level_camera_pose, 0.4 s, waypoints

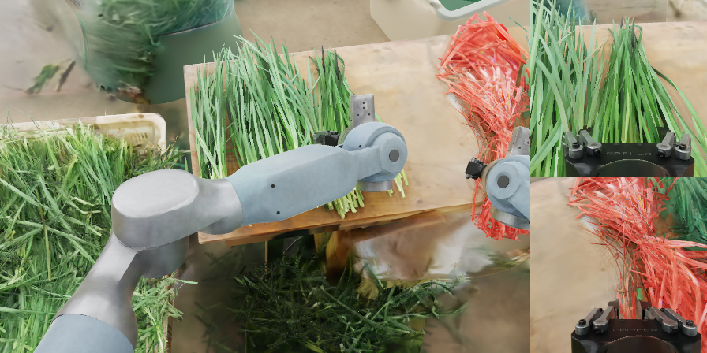R 442 890 491, 20 82 54, 94 0 -35, 26. L 157 890 575, -4 79 61, 100 0 6, 78. Camera 913, 0 88 47, 100 0 0
R611723373520582554594500465026 L539722394496579561600500506078

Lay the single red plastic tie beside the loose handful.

R612724374523582552592500460025 L539722394496579561600500506038
